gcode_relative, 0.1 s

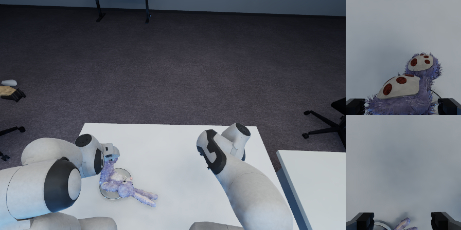R 345 -227 274, 3 36 -93, -87 -46 -20, 62. L 383 324 153, 18 1 -98, 34 -94 6, 78. Camera -103 -58 1070, 68 0 -73, 3 -100 2

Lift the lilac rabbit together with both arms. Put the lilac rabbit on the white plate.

T1 G91 G1 X0.0 Y0.0 Z0.0 A0.0 B0.0 C0.0 S62.6
T2 G91 G1 X-2.1 Y0.0 Z11.3 A0.0 B0.0 C0.0 S77.6
